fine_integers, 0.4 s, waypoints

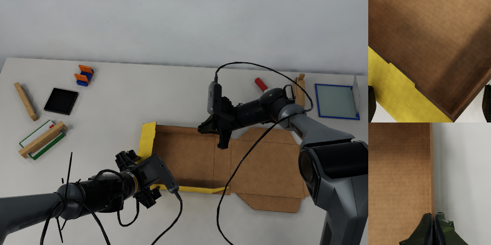R 394 -61 46, 2 71 -70, 100 -2 1, 2. L 251 82 52, 44 -17 -88, -76 -58 -27, 84. Camera 14 -31 821, 45 3 -89, 6 -100 0
39384,-6061,4597,-17803,-17434,-7518,244,25124,8229,5249,-26396,14023,-7497,8354

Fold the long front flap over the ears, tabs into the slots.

39241,-5722,4592,-17665,-17380,-7403,0,24835,7444,5028,-26375,14448,-7673,8242
